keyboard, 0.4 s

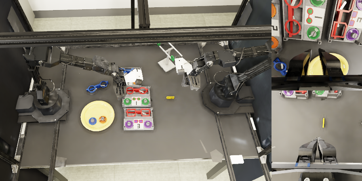R 236 995 637, -35 94 -2, -6 0 100, 0. L -67 1079 628, 13 99 -4, 13 -5 -99, 16. Camera 1175, 0 86 52, 100 0 0

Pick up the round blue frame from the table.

L> a48 w33 i1 q5 l1 x1
